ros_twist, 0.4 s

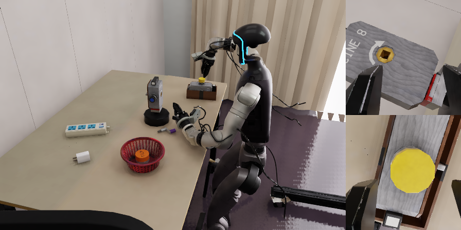R 297 -310 140, 23 12 -97, 45 -89 0, 53. L 332 26 97, 71 -63 32, 4 -41 -91, 44. Camera -97 1120 756, 32 -80 -51, -93 -37 0

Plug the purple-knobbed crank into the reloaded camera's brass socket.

right_twist: {linear: {x: 0.000, y: 0.000, z: 0.000}, angular: {x: 0.00, y: 0.00, z: 0.00}}
right_gripper: {position: 0.054}
left_twist: {linear: {x: 0.009, y: 0.022, z: 0.010}, angular: {x: 0.57, y: 0.41, z: 0.15}}
left_gripper: {position: 0.044}
